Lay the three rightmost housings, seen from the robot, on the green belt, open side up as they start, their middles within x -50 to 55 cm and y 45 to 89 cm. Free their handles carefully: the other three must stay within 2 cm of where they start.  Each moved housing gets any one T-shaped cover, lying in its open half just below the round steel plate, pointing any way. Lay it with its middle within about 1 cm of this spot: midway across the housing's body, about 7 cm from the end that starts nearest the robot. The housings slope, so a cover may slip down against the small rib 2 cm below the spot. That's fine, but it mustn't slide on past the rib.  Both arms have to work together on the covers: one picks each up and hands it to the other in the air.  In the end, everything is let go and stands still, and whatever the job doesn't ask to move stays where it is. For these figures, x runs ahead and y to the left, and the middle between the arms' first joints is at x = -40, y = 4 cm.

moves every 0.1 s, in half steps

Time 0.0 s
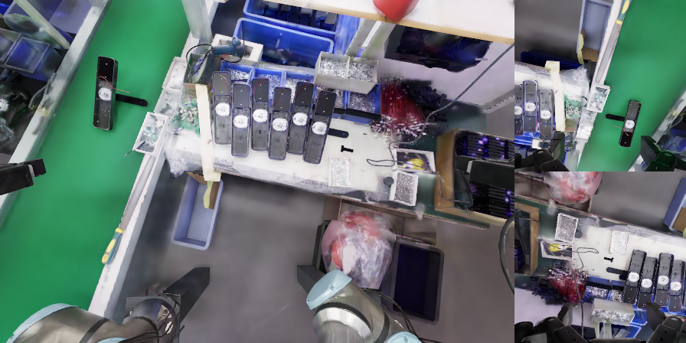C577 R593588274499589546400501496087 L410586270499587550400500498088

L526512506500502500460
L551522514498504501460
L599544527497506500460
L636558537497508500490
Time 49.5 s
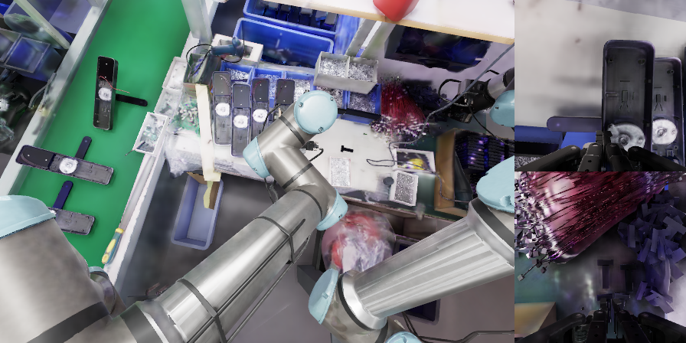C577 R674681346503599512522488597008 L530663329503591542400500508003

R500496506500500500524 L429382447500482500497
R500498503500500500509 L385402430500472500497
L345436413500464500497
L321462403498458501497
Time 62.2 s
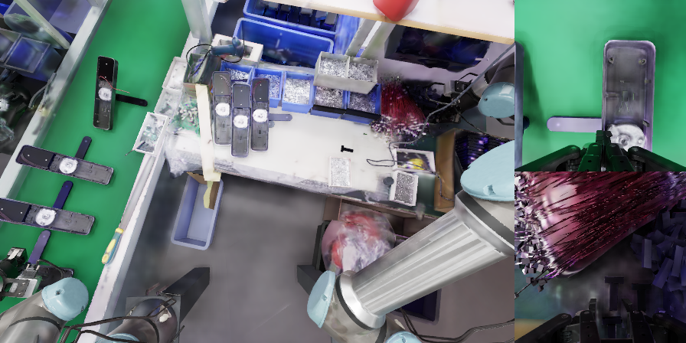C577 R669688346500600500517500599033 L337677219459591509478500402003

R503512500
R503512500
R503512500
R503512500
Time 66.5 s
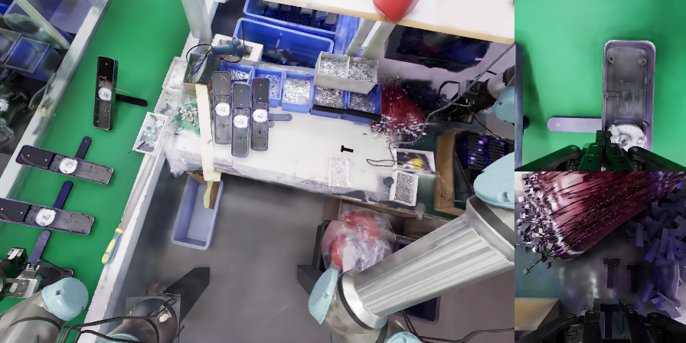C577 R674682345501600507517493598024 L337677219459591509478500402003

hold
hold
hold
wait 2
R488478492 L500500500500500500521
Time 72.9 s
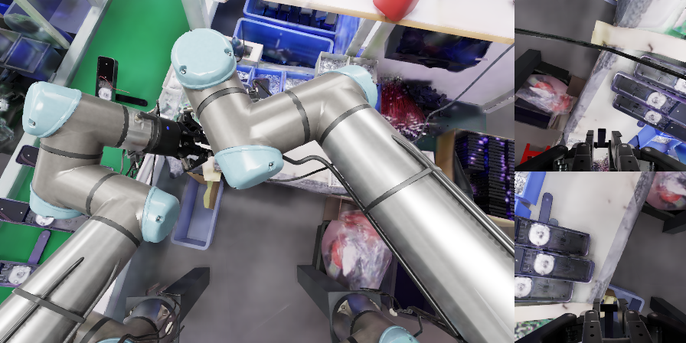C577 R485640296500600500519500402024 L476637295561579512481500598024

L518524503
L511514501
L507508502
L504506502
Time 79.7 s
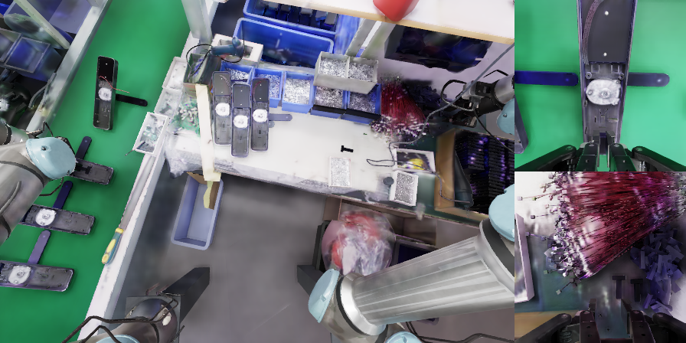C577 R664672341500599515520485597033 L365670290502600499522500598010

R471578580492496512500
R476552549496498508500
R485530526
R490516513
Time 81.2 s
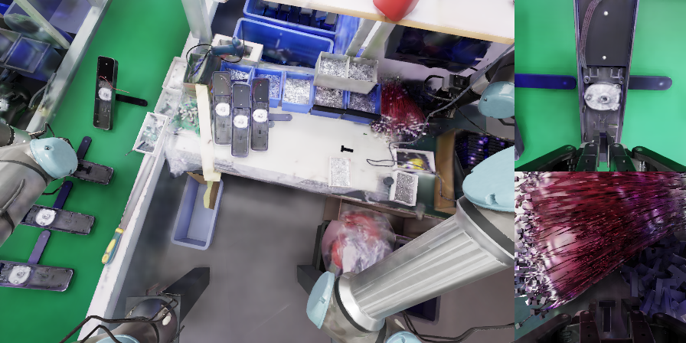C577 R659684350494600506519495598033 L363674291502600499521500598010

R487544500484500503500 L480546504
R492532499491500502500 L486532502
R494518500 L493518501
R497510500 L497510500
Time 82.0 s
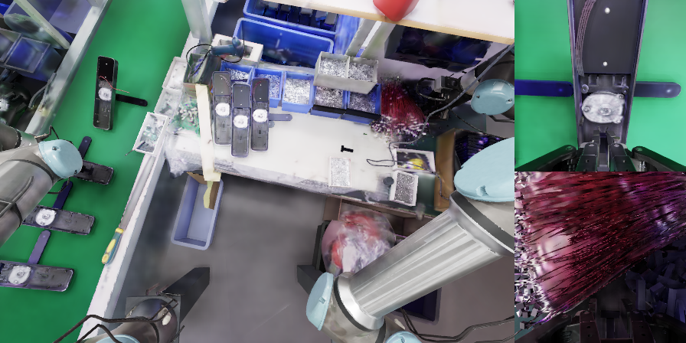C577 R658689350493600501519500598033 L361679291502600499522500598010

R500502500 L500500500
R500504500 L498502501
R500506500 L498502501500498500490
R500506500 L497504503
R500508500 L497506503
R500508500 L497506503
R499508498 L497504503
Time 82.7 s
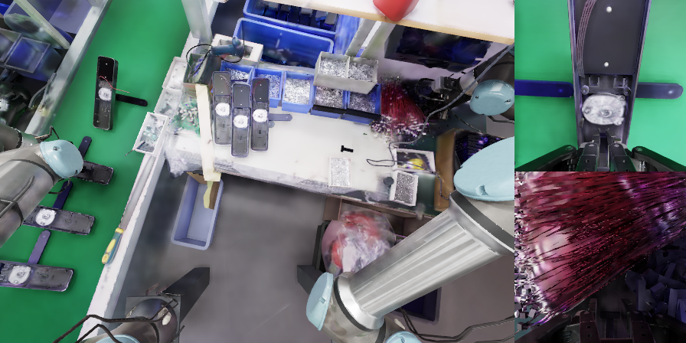C577 R658689350493600501519500598033 L361680291502600499521500598010

R499506498
R499504498
hold
hold
hold
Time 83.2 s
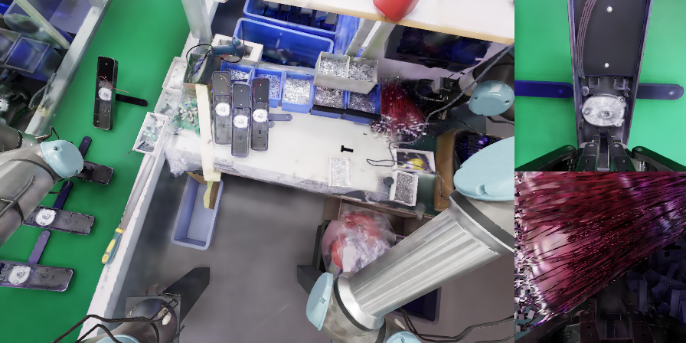C577 R658690350493600501519500598033 L361680291502600499521500598010

R501502502 L498498501500500500514
R505500503 L500498500500500500508
R510500502 L500500500500500500508
R513498502 L502500499500500500508
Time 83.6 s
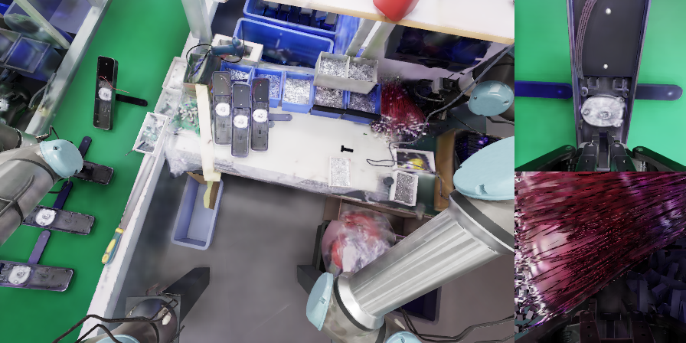C577 R658690350493600501519500598033 L361680292502600499521500598016

R516498500 L502500499500500500506
R517498499
R514498498 L502492499
R510498499 L502484499
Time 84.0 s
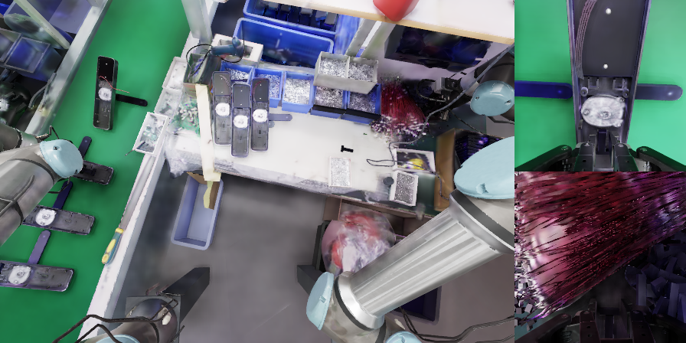C577 R660690350493600501519500598033 L361680292502600499521500598018

R507498499 L506458498
R504498499 L512434498
L546412492
L578396487
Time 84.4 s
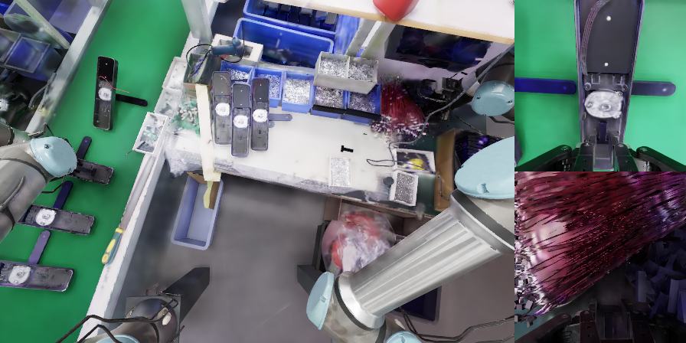C577 R660690350493600501519500598033 L362675291502600499521500598018

L572416486
L556442489
L535468492
L519484494
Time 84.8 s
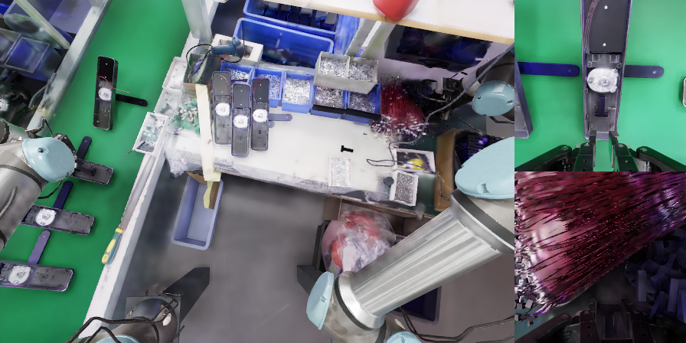C577 R661690350493600501519500598033 L370665290502600499521500598018

L509492498
L504496499
hold
hold
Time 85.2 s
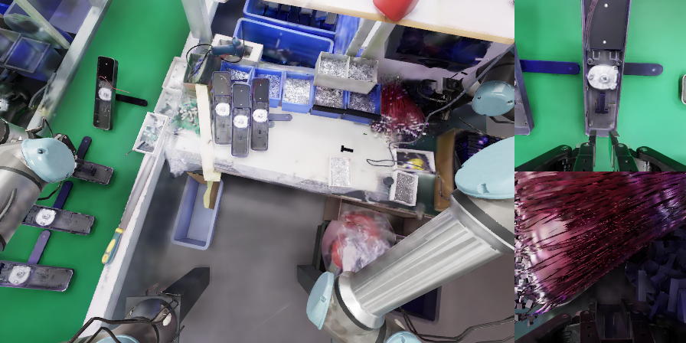C577 R661690350493600501519500598033 L371664289502600499521500598018

hold
R498500501500500500467
R498500501500500500467
R500500500500500500467
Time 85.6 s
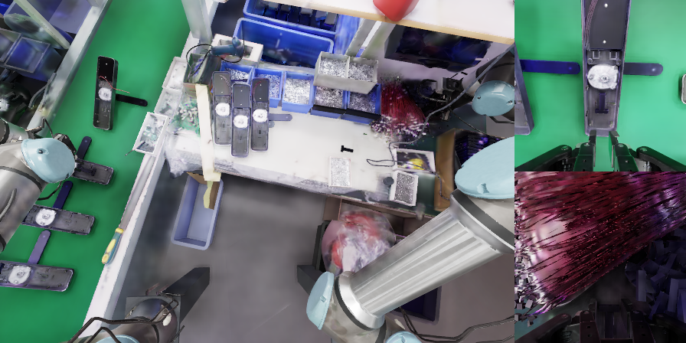C577 R661690350493600501519500598029 L371664289502600499521500598018

hold
R500500500500500500475
R500500500500500500476
R500490500504500499476
R501482502509500498490
R502458496517502496490
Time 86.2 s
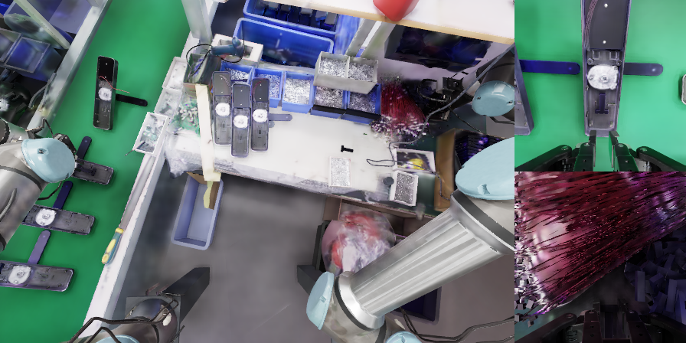C577 R660690350493600502519499598024 L371664289502600499521500598018

R504438489526502494490
R504446489522502495490
R502460490517500496490
R502476493509500498490
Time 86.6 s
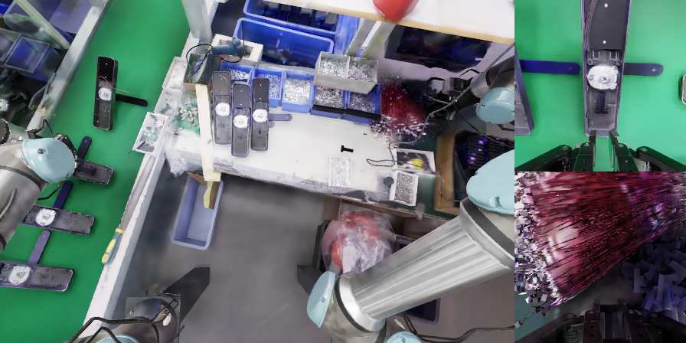C577 R661683349496599512519489598024 L371664289502600499521500598018

R502488496
R503494497
hold
hold
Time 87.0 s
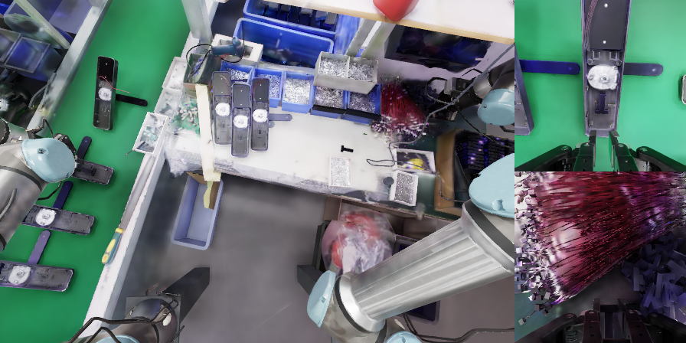C577 R661682348496599513519488597024 L371664289502600499521500598018

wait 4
R510478487497502497490 L513478500500500500508
R519454473496502495490 L525454502500500500508
R525420434501504489490 L551414504502500499508
R527392399506504485490 L570382506502500499508
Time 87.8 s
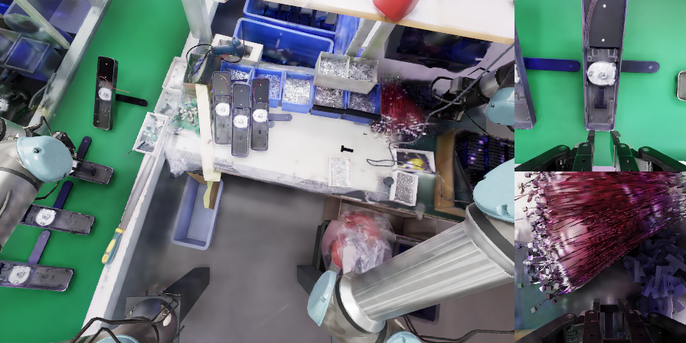C577 R663677345498599512520488597024 L373659290502600499521500598023

R500396358523504483490 L599364508500496494505
R474406328537504485490 L621358507499494490500
R455412308541502486490 L648374508500490482500
R443412297542502488490 L668392507501486476500
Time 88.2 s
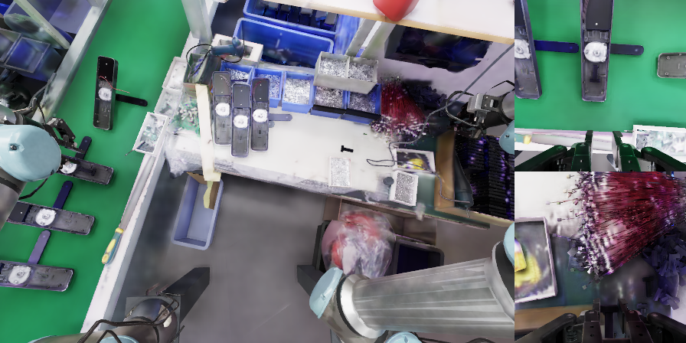C577 R662665326504597524520476595024 L387643291506600500518499598026

R442402295533500490490 L687420507500480469500
R444392295526500494490 L698442505500478463500
R440384302519494494490 L707460506499476459500
R432380306512488495490 L711470505499474456500
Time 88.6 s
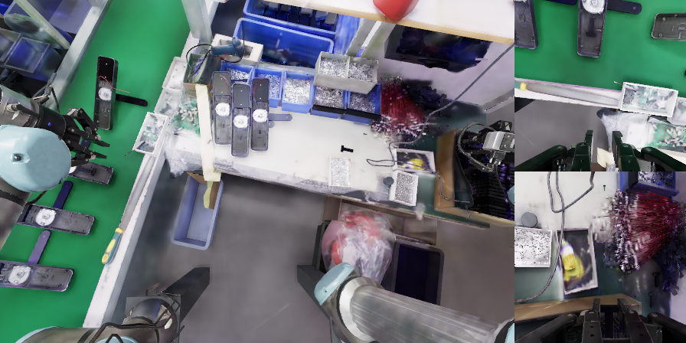C577 R655651301507593536519463591024 L410635292520598501509497600026

R397398338504462492490 L713478503498474454500
R366416370494440490490 L713480503500472453500
R338444411486418486490 L713482503500472453500
R323462443481404484490 L713482503500472453500
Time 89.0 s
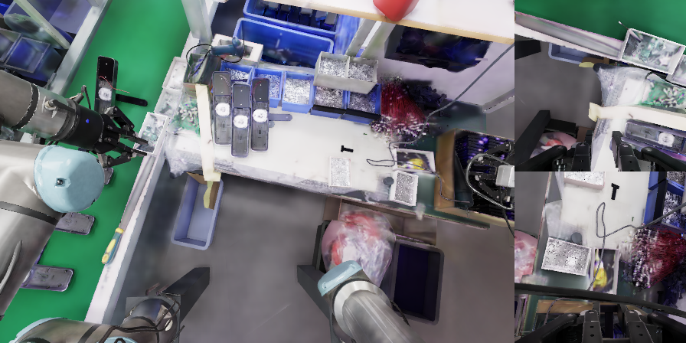C577 R641640285504593536497464593024 L436633293538592505497496600026

R316476465477396483490 L710482503498474454500
R315484476476392481490 L707482503498474454500
R314488482476390481490 L682484501498478460500
R314488485476388481490 L657486500499480464500
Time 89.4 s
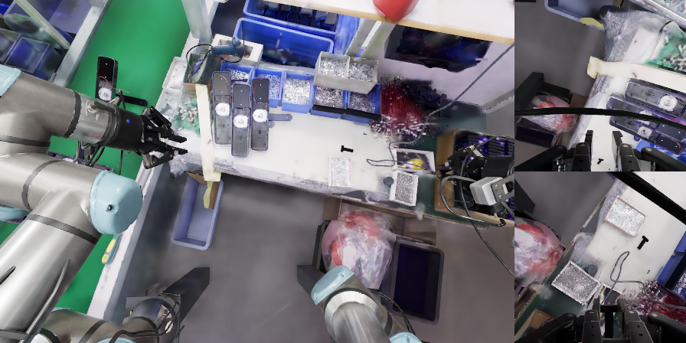C577 R619638281497596527454475585024 L460630294554584510485498599026

R315486486476388481490 L611492498498486476500
R315486486474388482490 L570496499500492484500
R314486487476388481490 L538500499499496493500
R313488490476388481490 L519502497
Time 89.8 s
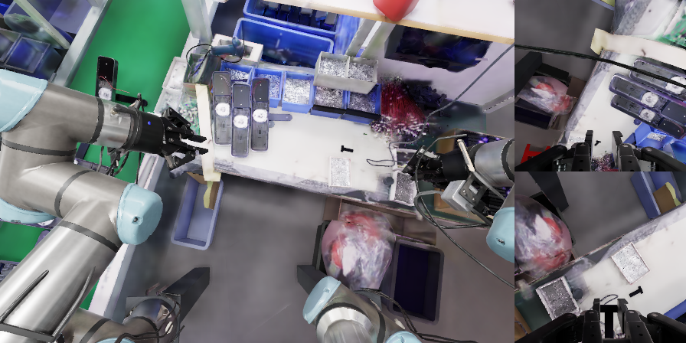C577 R596636280495599514419487557024 L471629294560579512480499598026

R315490495479386481490 L509502498
R313492499481386484490 L504502499
R314496506486386486490
R312498510487384488490
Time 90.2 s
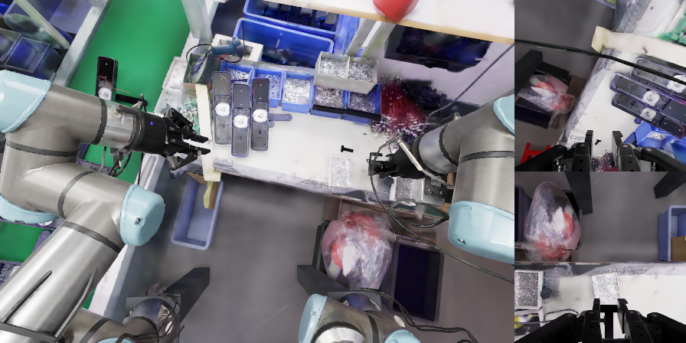C577 R577635280497600505402496519024 L472629294560579512480500598026

R311502519491384489490
R311504524494384492490
R310508530496384495490
R310510533497384497490
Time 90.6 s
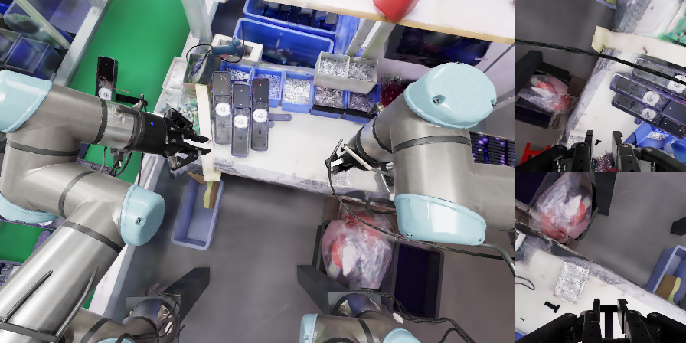C577 R554635282499600500404500471024 L472630294560579512480500598026

R308510537499384498490
R310512538499384498490
R308512540500384500490
R308512540500384500490
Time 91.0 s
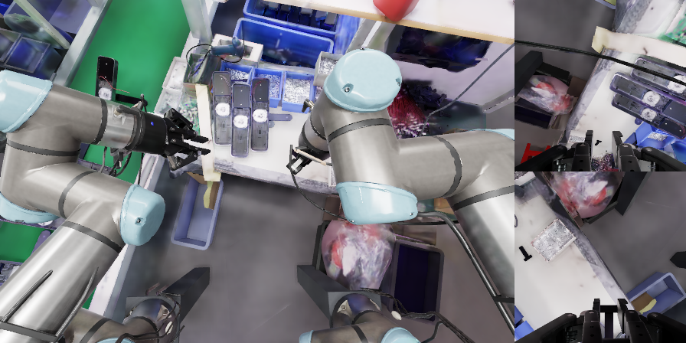C577 R532637287500600500429500430024 L472630294560579512480500598026

R308512540500384500490
R308514540500384500490
R310514538500384500490
R311514537500386500490
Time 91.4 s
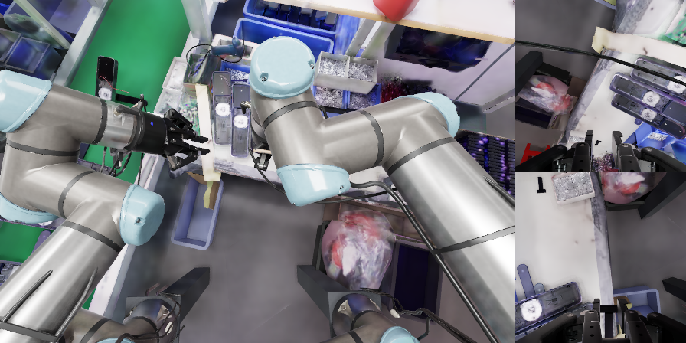C577 R506638292500600500476500403024 L471630294560579512480500598026

R334512533500400500490
R357510527500414500490
R401508519500440500490
R437506512500462500490
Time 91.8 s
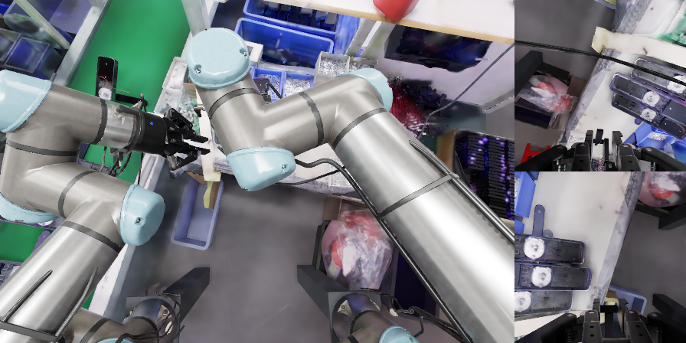C577 R489639296500600500513500401024 L471630294560579512480500598026

R465504506500480500490
R481504503500490500490
R490502501
R494502500
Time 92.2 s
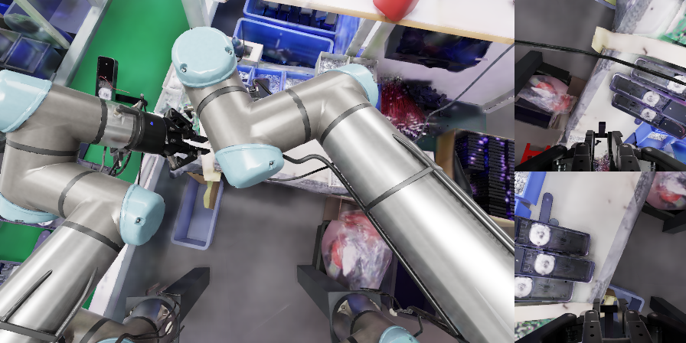C577 R485639297500600500519500402024 L471630294560579512480500598026

hold
hold
hold
hold
hold
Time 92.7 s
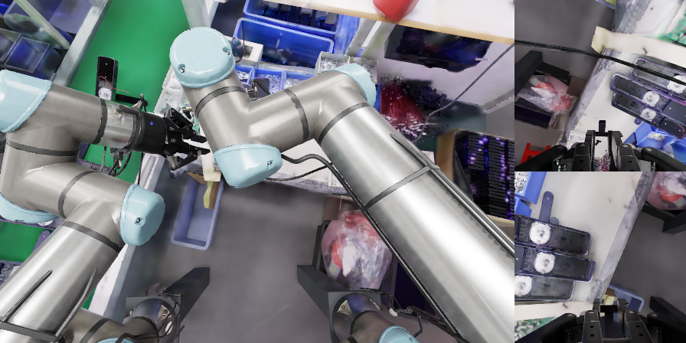C577 R485640296500600500520500402024 L471630294560579512480500598026

hold
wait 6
L510516502
L519530504
L529544507
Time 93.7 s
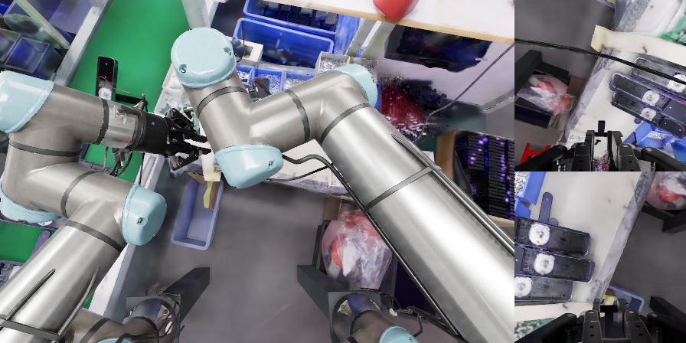C577 R485640296500600500519500402024 L472630294560579512480500598026

L535556507
L535554507
L534550506
L524538503
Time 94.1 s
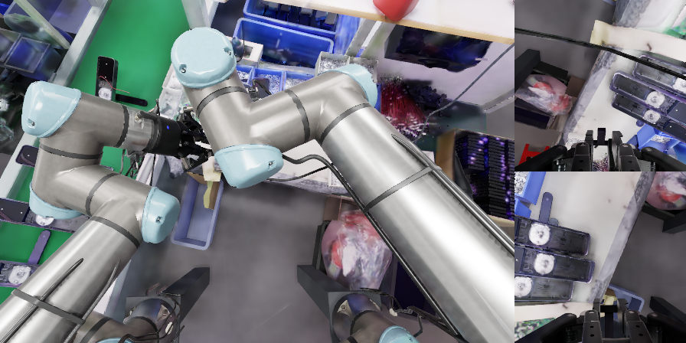C577 R485640296500600500519500402024 L477636295560579512480500598026

L515526503
L508516501
L504510499
L502506499
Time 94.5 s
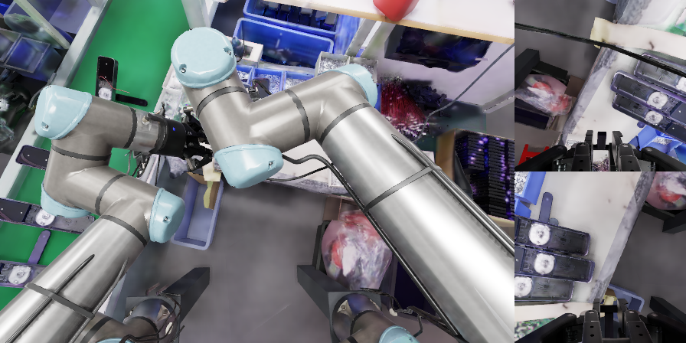C577 R485640296500600500519500402024 L478638295560579512480500598026

L502506499
L500504500
hold
hold
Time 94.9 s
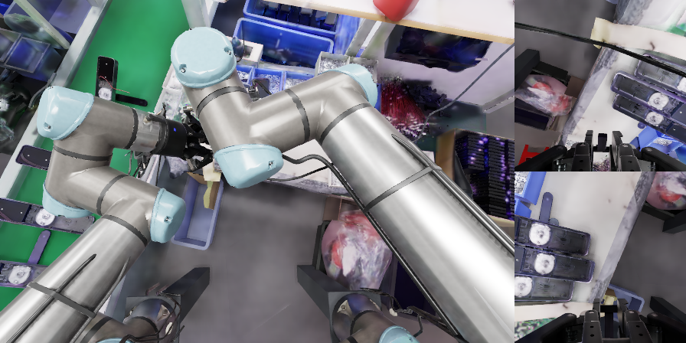C577 R485639296500600500519500402024 L478639295560579512480500598026

hold
L500500500500500500474
L500500500500500500474
L500500500500500500474
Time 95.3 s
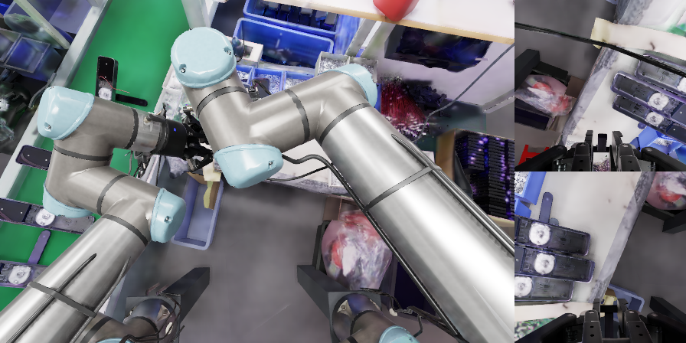C577 R485640296500600500519500402024 L478639295560579512480500598026

hold
L500500500500500500482
L500500500500500500490
L500500500500500500490
L500500500500500500490
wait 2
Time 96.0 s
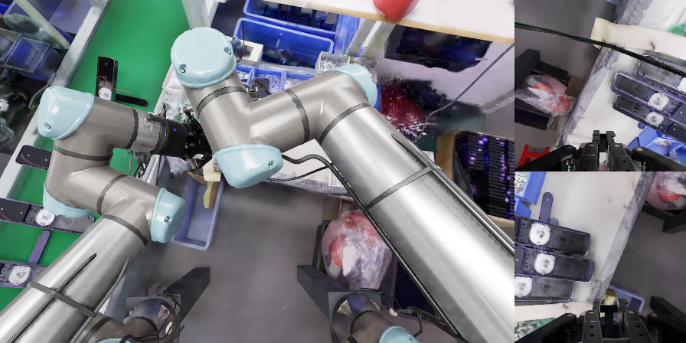C577 R485640297500600500519500402024 L478639295560579512480500598010

R502500499500500500514
R502500499500500500509
R500500500500500500509
R500500500500500500509
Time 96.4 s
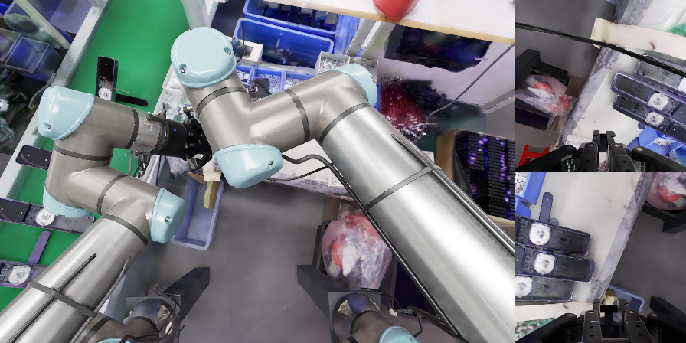C577 R485640296500600500519500402030 L478639295560579512480500598010

R528494502500500500509 L481480496
R556486507 L464460491
R601480501500520500500 L420456474500506506490
R638476496500542500500 L381456459501510510490
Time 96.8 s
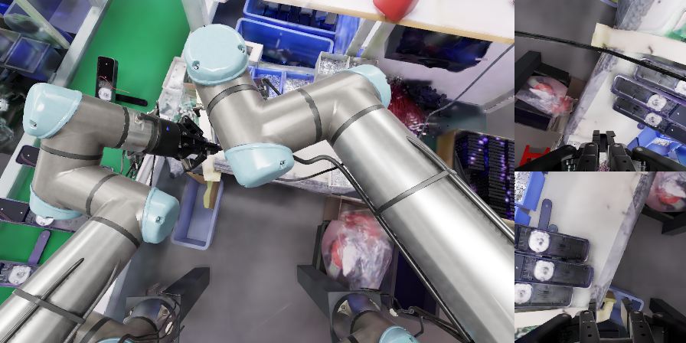C577 R491638297500600500517500401033 L474636294559580511481500598010

R656478483500568500500 L347478441501514517490
R664484474500588500500 L327498429501518523490
R665488465500600500500 L315516421502520527490
R664492461500608500500 L308528416500520528490
